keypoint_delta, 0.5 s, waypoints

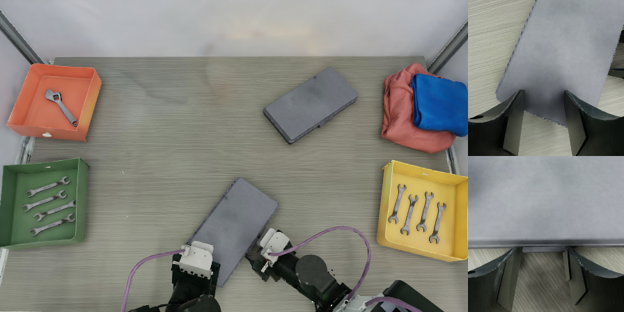R 47 844 99, -74 38 55, 60 0 80, 48. L -72 805 65, 23 54 81, 97 -3 -26, 45. Camera 863, 0 93 37, 100 0 0

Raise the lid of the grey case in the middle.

R484460510574602462556604438 L496506497497510493506509493
